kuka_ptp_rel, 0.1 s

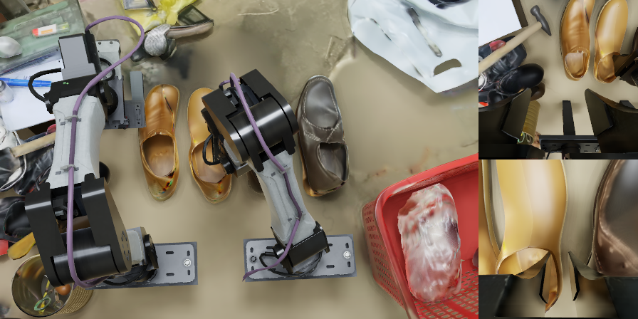R joints 27 125 29 35 6 23, 264 -20 45, 47 12 -87, 6 -99 -10, 26. L joints 10 83 51 -39 3 10, 272 191 251, 33 0 -94, -1 -100 0, 87. Camera -80 -31 1245, 26 -1 -97, -5 -100 0

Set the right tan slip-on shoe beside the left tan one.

R: PTP_REL {A1 -0.01, A2 -0.90, A3 -0.12, A4 -0.78, A5 -0.04, A6 0.00}
R: GRIP(26.0)
L: GRIP(87.0)
